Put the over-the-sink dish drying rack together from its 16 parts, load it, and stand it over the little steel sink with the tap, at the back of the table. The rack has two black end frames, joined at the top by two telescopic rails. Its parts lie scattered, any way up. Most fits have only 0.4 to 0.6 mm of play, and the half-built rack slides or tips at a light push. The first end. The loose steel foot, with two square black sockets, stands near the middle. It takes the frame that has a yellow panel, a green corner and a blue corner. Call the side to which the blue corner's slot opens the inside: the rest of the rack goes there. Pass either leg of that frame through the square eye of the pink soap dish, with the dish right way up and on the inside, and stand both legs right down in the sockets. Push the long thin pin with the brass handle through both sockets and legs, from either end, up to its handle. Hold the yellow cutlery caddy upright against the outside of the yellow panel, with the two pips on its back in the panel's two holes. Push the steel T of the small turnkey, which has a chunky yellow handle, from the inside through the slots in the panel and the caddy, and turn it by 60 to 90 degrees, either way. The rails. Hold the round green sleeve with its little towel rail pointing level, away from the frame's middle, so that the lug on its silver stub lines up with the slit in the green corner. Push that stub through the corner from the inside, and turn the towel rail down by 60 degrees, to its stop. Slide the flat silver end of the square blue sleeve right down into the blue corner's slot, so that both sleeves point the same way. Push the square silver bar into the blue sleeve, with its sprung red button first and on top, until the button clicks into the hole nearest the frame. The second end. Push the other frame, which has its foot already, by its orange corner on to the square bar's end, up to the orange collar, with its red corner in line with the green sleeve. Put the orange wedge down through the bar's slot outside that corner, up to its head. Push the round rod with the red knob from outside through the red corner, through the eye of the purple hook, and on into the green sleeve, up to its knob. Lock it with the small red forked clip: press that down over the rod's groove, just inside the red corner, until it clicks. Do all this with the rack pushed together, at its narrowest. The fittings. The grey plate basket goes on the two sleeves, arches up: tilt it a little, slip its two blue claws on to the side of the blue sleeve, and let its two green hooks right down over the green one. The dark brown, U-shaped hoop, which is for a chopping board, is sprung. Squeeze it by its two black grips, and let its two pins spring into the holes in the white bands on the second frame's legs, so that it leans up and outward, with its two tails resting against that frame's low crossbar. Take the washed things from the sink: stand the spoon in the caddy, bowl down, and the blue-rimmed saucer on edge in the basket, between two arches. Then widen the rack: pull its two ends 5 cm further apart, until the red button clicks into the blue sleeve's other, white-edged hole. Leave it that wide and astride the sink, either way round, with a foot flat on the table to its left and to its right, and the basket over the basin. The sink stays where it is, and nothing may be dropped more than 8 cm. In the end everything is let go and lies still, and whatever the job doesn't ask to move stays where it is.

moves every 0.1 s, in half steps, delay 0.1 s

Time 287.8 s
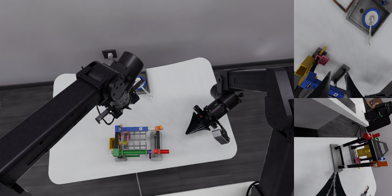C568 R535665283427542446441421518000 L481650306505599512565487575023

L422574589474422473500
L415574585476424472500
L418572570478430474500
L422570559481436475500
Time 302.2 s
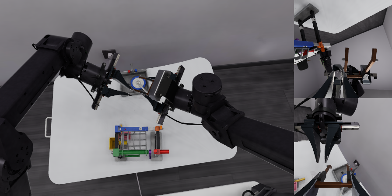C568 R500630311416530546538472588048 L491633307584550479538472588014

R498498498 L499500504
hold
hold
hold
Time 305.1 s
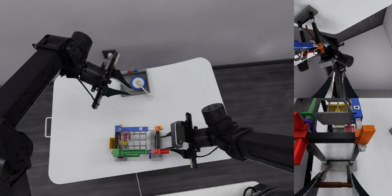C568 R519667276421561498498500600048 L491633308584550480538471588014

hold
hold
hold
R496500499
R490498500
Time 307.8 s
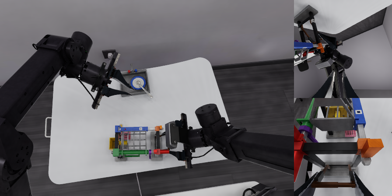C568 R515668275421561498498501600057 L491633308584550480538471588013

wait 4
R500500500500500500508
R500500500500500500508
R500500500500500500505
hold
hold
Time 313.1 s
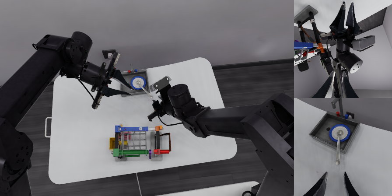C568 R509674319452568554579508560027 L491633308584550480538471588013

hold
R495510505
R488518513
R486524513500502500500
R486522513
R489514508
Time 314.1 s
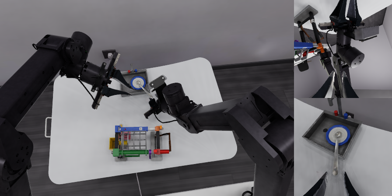C568 R506680323452568555580507560027 L491633308584550480538471588013

R491510506
R493508504
R496504501
R498502498
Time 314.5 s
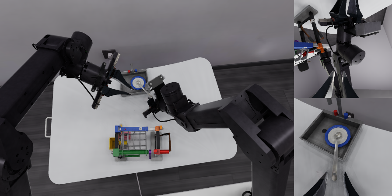C568 R505681324452568555580507560027 L491633308584550480538471588013

hold
R498502498
R498502498500500500473
R498502498500500500473
R500502498500500500487
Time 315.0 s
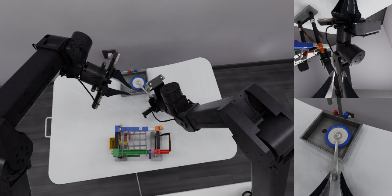C568 R505681324452568555580508560008 L491633308584550480538471588013

R500502498500500500493
R500502498500500500493
R500500500500500500493
hold
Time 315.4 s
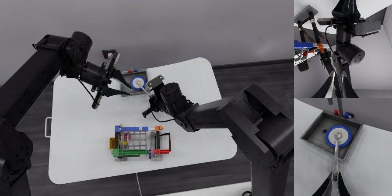C568 R505681324452568555580508560008 L491633308584550480538471588013

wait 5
R502492500 L484494501510500500500
R502484500 L470486502519500502500
R502470500 L431472502540500506500
R500460500 L403462497557502509500
R500464500 L374458485575506517500
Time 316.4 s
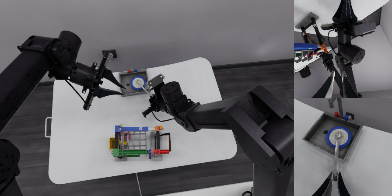C568 R505677324452568555580508560008 L480628307583555491539455581013

R500474500 L362460473585510526500
R501472496499494496493 L368468462584512532500
R501462494500488492493 L377478456579514537500
R492438483506470478493 L401492457564514536500
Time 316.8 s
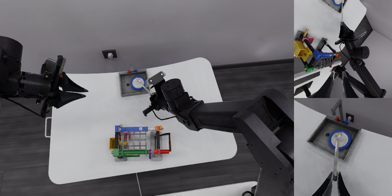C568 R505672323453570554579506561008 L454621299572567518552430550013

R486422472508456468493 L421498463552512534500
R467414460512442459493 L448502476536510525500
R455416452513434452493 L464502485524506520500
R446424444515430446493 L483504495514504509500
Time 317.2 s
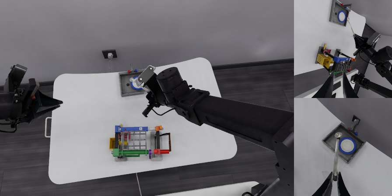C568 R499656318453577544555486582008 L444620292563571531565430529013

R445426442519430445493 L492504502507502505500
R446430437523430444493 L497504507
R448432435523430444493 L497502507
R451438430523428444493 L497502505
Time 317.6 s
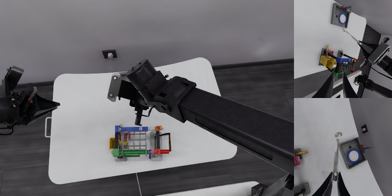C568 R487641308461585537507463593008 L443620292562572533567430527013

R456440425524428446493 L499502504
R466438423524428448493 L499502504
R471436420526428448493 L499502504
R480444424526426448493
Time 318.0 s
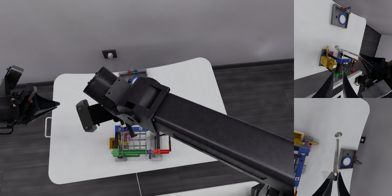C568 R477628294471589535455455577008 L443620293562572533567430526013

R487452427526426448493
R494470440526428446493
R496484450526428446493
R493510467524428446493
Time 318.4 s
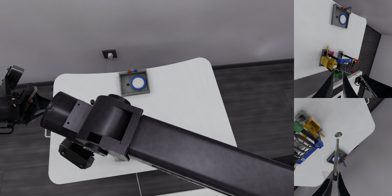C568 R472621282481590539415465540008 L443620293561572533567431526013

R492526479524430446493
R490538490521438451493
R491542494517444456493
R493542495513454465493
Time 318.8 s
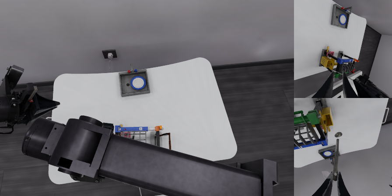C568 R470628279491589544400490500008 L443620293561572533567431526013

R495544497510462471493
R500544498508476480493
R502544500505486487493
R502534502503492493493
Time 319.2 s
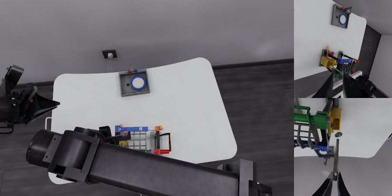C568 R469637279495588546401503484008 L443620293561572533567431526013

R502524502
R502510502
R504500501
R504496501
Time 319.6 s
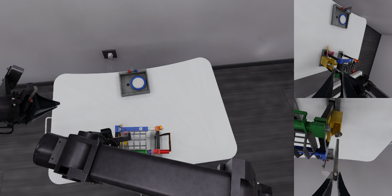C568 R469640278495588547402504482008 L443620293561572533567431526013

R506494501
R504492501
R504494501
R504494501
R504494501
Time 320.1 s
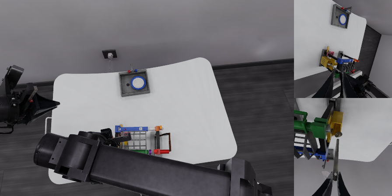C568 R469641278496588546402505482008 L443620293561572533567431526013

R502494502
R500496502
hold
hold
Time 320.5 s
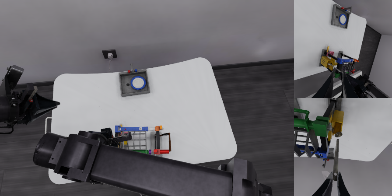C568 R469640279496588547402505482008 L443620293561572533567431526013

hold
R504502499504504501493
R508500500508506500493
R508506498508506500493
R502510498504504501493
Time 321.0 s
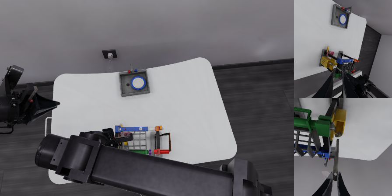C568 R471640279498587550402507484008 L443620293561572533567431526013

R500516498
R498518498
R498530498
R496536499
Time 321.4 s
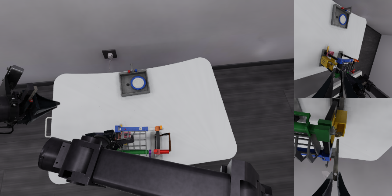C568 R471643279498586551401507484008 L443620293561572533567431526013

R496528499
R496526501
R498528500
R498530500
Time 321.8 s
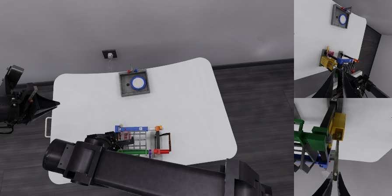C568 R471647279497586551401506485008 L443620293561572533567431526013

R498528500
R498522498
R500520498
R500522498
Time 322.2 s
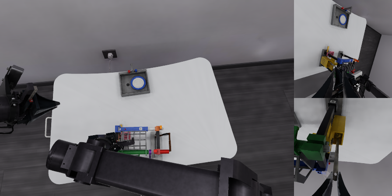C568 R471650279497586551401506485008 L443620293561572533567431526013

R498520498
R498518500
R500520500
R500516500
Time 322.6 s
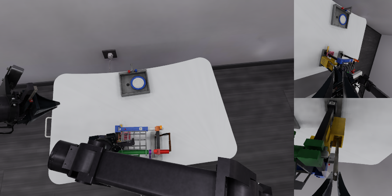C568 R471652279497586551401505485008 L443620293561572533567431526013

R500512498
R500510498
R500510498
R500510498
R500510498
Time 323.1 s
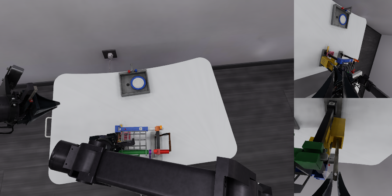C568 R471653279497586551401506485008 L443620293561572533567431526013

R500508498
R500504498
hold
hold
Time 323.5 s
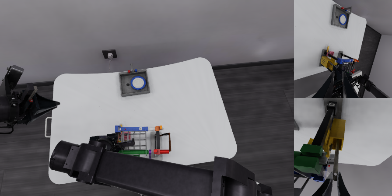C568 R471653279497586551401506485008 L443620293561572533567431526013

R500502498500500500514
R500502498500500500513
R500500500500500500510
hold
hold
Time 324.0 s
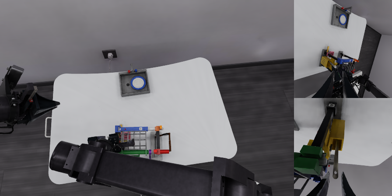C568 R471654279497586551401506485020 L443620293561572533567431526013

hold
hold
hold
R501488494 L502510510501504506500
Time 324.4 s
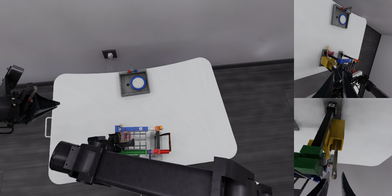C568 R471654279497586551401506485020 L443620293561572533567431526013

R502478487 L506520521502508510500
R501456475 L515540546506514521540
R504438471 L523554565510520529540
R525412470 L538572584515526536540
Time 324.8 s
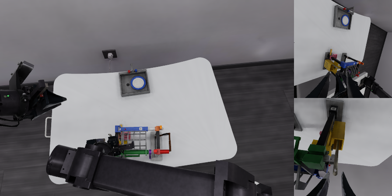C568 R471649275498586550401507484020 L446627300556577529576438518045

R543400473 L548584594521528541524
R573388477 L560588596523530542512
R592386481 L568584592525528542500
R601400485 L576582584526528540500
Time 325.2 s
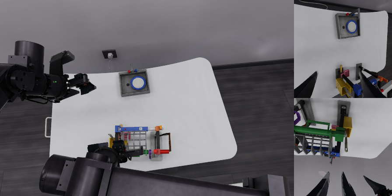C568 R482629270496586551401505485020 L458644316541587529591458496069

R600416488 L583582579528526539500
R585438489 L590580569530524537500
R573452489 L595578564530524535500
R551470492 L590570553528520529500
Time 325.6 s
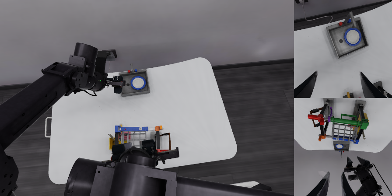C568 R498615268497586551401505485020 L476661328527589536595483473069

R536480495 L581568545526516525500
R518490498 L559558539520510518500
R510496500 L542550536515506513500
R504498499 L522532528509502506500
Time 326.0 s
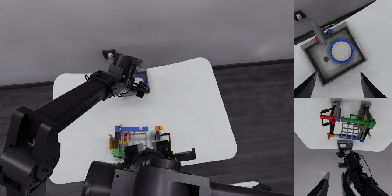C568 R502613267497586551401506485020 L490674334520588544593497462069

L509522523507498503500
R502496502 L501508514
R502496502 L498500509
R502496502 L497496507
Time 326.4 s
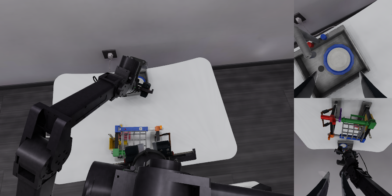C568 R502613267497586551401506485020 L491678336519587545593499462069

L497496507
L497496505
L497496505
L496498503
hold
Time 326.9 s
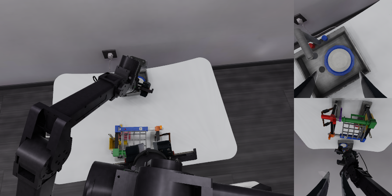C568 R502613267497586551401506485020 L491677337519587546593500463069

hold
hold
hold
L503510505
L507520513
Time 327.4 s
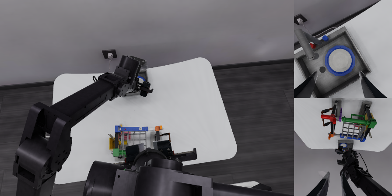C568 R502613267497586551401506485020 L491677337518587546593500463069

L507528515
L504528511
L504518511
L504512511
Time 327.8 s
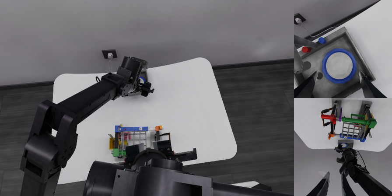C568 R502613267497586551401506485020 L491682339518587546593500463069

L504512509
L504514507
L504514507
L504514509
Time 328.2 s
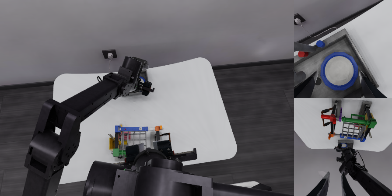C568 R502613267497586551401506485020 L492684341518587546593500463069

L504510507
L503506504
hold
hold
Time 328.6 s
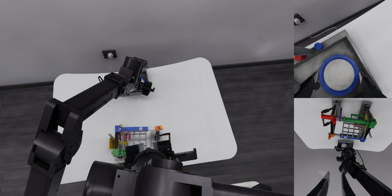C568 R502613267497586551401506485020 L492685341518587546593500463069

hold
hold
hold
L500502500500500500460
L500502500500500500460
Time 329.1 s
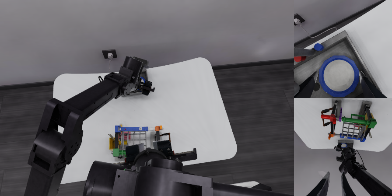C568 R502613267497586551401506485020 L492685342518587546593500463064

L500502500500500500460
L500502500500500500460
L500500500500500500460
hold
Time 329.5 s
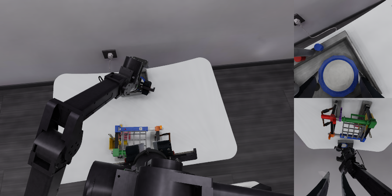C568 R502613267497586551401506485020 L492685342518587546593500463064

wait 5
L500488500
L500474500
L500462498
L500448500
L504446497501496494490
L506456491497490486490
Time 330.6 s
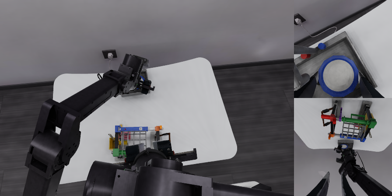C568 R502613267497586551401506485020 L492680341518587546593500464064

L510454471489480474490
L513446454483474465490
L514430440474464454490
L513420432469458447490
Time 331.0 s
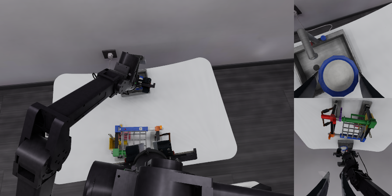C568 R502613267497586551401506485020 L494671334527587541596480480064

L508418421458452443490
L505416413452450443490
L497418407446448446490
L495420405443450448490
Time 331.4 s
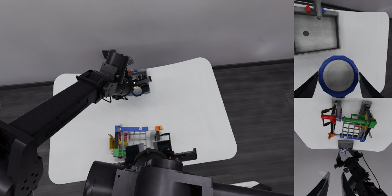C568 R502613267497586551401506485020 L494657319545584530584449518064

L491420406437452452490
L487420405433454452490
L484426403430454455490
L483434406428454458490
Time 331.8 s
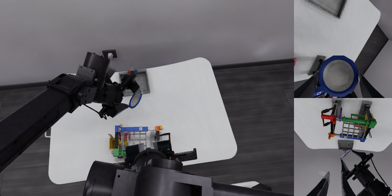C568 R502613267497586551401506485020 L491642303562577515556444561064

L483448408428454460490
L485456409428454460490
L487470415431458461490
L488478423435460462490
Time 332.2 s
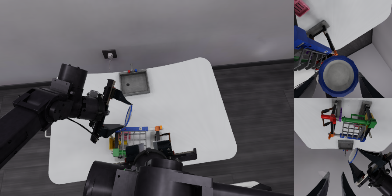C568 R502613267497586551401506485020 L488635287575566505522468592064

L489488437447466468490
L491492447454472473490
L496496462467482478490
L498500472476488484490
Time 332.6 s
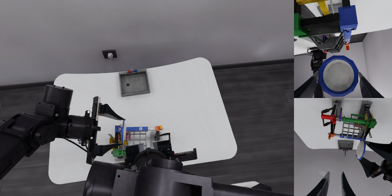C568 R502613267497586551401506485020 L485635277584555503501494600064

L501504484488496490490
L502510491494498493490
L503506495497500495490
L503500495497502495490
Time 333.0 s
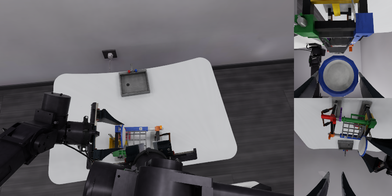C568 R502613267497586551401506485020 L485637275585553504497498600064

L503496493497502495490
L503494493497502495490
L503494495
L501494494
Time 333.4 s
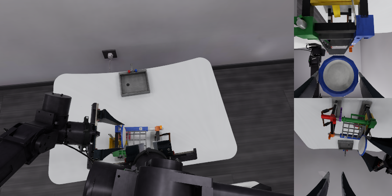C568 R502613267497586551401506485020 L485637275585552503498498600064

L501496496
hold
hold
hold
